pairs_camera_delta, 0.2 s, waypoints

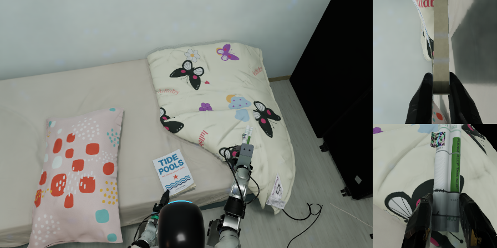R 250 129 1162, 21 -50 84, 97 21 -12, 27. L -84 309 1169, 32 -75 58, -3 60 80, 15. Camera 1248, 0 -49 -87

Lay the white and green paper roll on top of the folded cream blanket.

R: position x=+1 y=+3 z=+8 rotation rx=-0.1 ry=-0.1 rz=-0.1 grip=-10 | L: position x=+0 y=+6 z=+7 rotation rx=-1.1 ry=-0.3 rz=+0.2 grip=-5
